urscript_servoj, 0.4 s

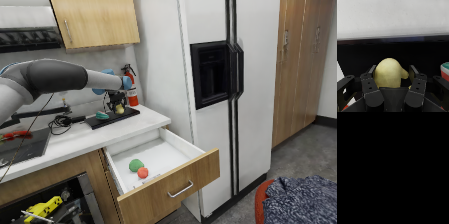R joints -147 -26 41 -120 -85 134, 688 632 57, 17 22 -96, -97 19 -12, 56. Camera 190 -455 378, 63 71 -32, 71 -69 -13
servoj([-2.5668, -0.4529, 0.7101, -2.0861, -1.4790, 2.3351])
rq_move(87)

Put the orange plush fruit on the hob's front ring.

servoj([-2.5652, -0.4474, 0.7171, -2.0928, -1.4809, 2.3376])
rq_move(29)
